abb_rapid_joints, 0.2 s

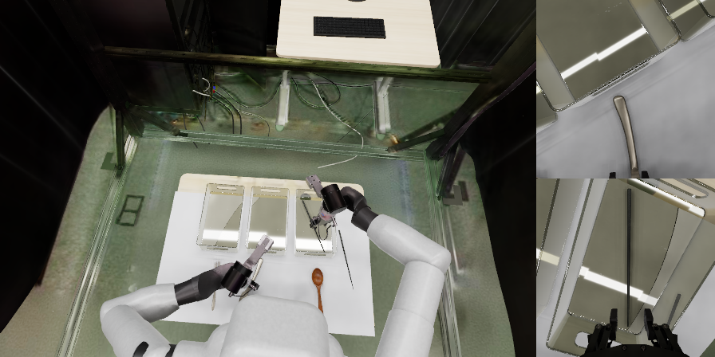R joints 81 24 -113 -66 126 54 -29, 482 -150 102, 4 2 -100, 40 -92 0, 32. L joints -23 40 68 -114 -104 49 71, 263 98 58, 16 -8 -98, -47 -88 -1, 31. Camera 46 20 1292, 46 3 -89, 9 -100 1
T_ROB_R: MoveAbsJ [80.8,24.3,-112.9,-65.7,126.4,54.4,-28.7], vmax, fine, tool0;
T_ROB_R: g_MoveTo 31.9;
T_ROB_L: MoveAbsJ [-23.0,40.2,67.7,-113.7,-104.3,49.4,70.5], vmax, fine, tool0;
T_ROB_L: g_MoveTo 31.0;

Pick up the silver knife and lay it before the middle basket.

T_ROB_R: MoveAbsJ [81.7,24.8,-112.9,-66.6,127.3,54.9,-29.4], vmax, fine, tool0;
T_ROB_R: g_MoveTo 32.4;
T_ROB_L: MoveAbsJ [-25.5,40.4,71.1,-113.6,-105.9,45.3,71.0], vmax, fine, tool0;
T_ROB_L: g_MoveTo 32.1;
